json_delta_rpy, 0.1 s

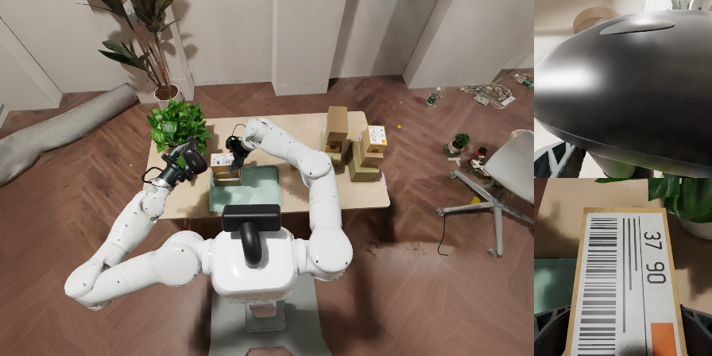R 513 134 156, -3 57 -82, 100 6 0, 68. L 445 263 345, 84 -53 10, -20 -49 -85, 49. Camera -199 -46 1256, 49 1 -87, 0 -100 -2

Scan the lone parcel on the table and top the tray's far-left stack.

{"right": {"position": {"x": 0.4, "y": 0.0, "z": -0.5}, "grip": 0.34}, "left": {"position": {"x": 0.2, "y": 0.3, "z": -0.2}, "grip": 0.06}}
